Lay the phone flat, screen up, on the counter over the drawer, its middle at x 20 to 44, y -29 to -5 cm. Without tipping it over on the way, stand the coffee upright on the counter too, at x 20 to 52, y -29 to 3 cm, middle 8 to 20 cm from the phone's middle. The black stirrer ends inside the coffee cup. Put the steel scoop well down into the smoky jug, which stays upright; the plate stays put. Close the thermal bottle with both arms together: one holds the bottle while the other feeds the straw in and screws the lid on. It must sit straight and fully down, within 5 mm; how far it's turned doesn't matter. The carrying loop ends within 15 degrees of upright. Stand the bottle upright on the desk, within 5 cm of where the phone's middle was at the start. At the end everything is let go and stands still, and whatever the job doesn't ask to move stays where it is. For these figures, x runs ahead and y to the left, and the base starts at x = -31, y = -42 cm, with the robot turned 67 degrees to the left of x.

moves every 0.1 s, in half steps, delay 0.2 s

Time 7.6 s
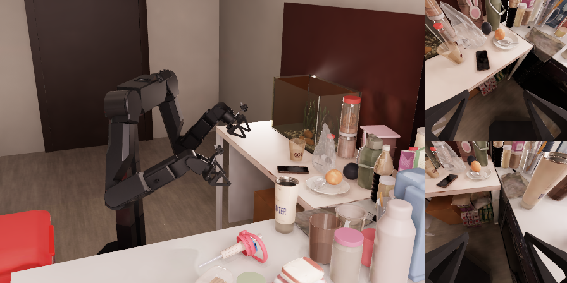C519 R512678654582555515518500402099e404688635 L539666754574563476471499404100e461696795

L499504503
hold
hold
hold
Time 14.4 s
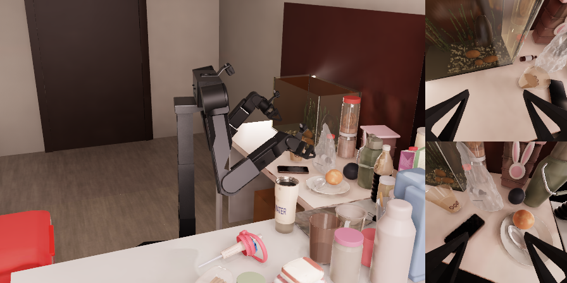C519 R606679728568555548558500418099e516688665 L588668830576564509512500401100e499698830

B515506510
B510504506
B506502503
hold
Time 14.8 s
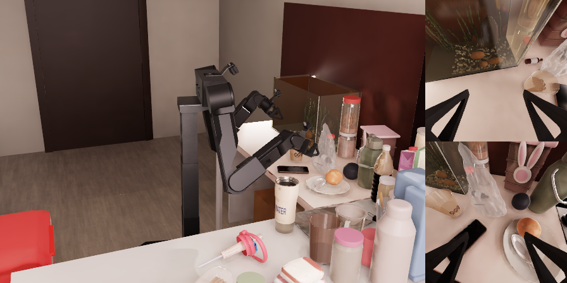C519 R611679734567555550560500420099e522688668 L590668835576564511515500401100e501698832

hold
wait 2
R502508484496494501493 L505504495500500498500
R507520471491488505493 L508510489501502494500
R515534442483486507479 L509526479499506492500
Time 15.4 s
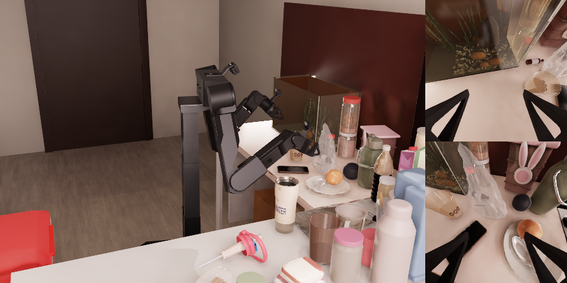C519 R612679736566555551562500421098e524687668 L591667836577563512515500401100e502698833

R518540424481484507483 L509538471500506490500
R521528432485488506493 L507536471499506494500
R519524432485488506485 L504536460497508495500e465504488
R515522431485482506484 L507534457498510489500e461502488
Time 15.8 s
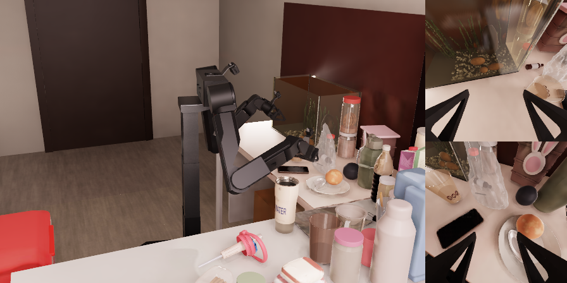C519 R612687728555563554572497430073e524680658 L593670835582555512514501401100e497699831

R515522430485488506492 L500538460501510494500
R512520427487490508485 L495544455499510496500
R500520433488482510484 L499538441498512489500
R507518432487488508492 L495540441497510495500
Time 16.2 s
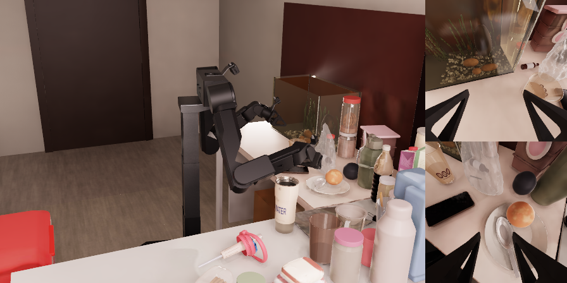C519 R613692716546570555580495440053e526671649 L595675830587548508509500400100e490699829

R510514425487490506490 L493540444497510495500
R497514431491484509490 L493530440498510489500
R499514429489490508495 L488536447499508496500
R500508423489490508500 L489534444495510493500
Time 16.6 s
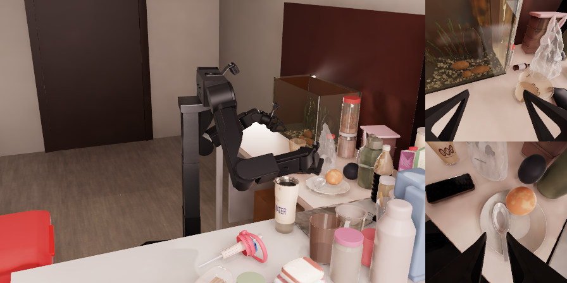C519 R611697706533576556588497452032e528663642 L595680821592539503503500400100e483700825

R493506428491486509500 L491530444498510489500e465494492
R497506429491490509500 L486534445497510493500e470494495
R503500454493498505500 L489536442497512493500
R509494483 L492534448499510492500
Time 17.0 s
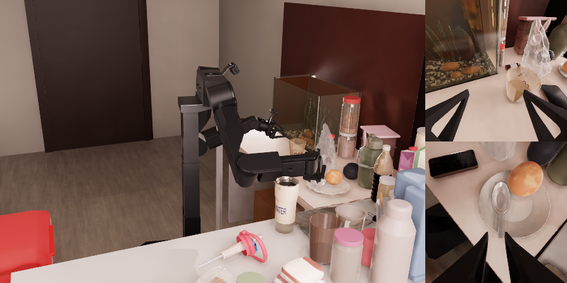C519 R608700693522581554593500463029e530655638 L594684812595531497498499400100e476700822

R505490497 L492536450499508494500
R507490497 L492526462
R507488497 L493520467498504500500
R507490497 L495512467499504494500e495498503
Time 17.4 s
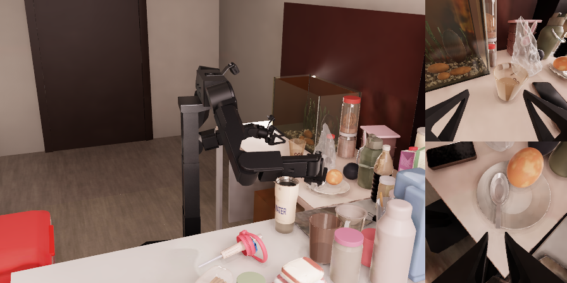C519 R608701689520583553593501463029e531653636 L593689804597524493493500400100e472699821

R503492496 L493518465496506497500e495496505
R501494496 L493520467498508500500
R500496498 L493516479
R500496500 L493516479500504500500
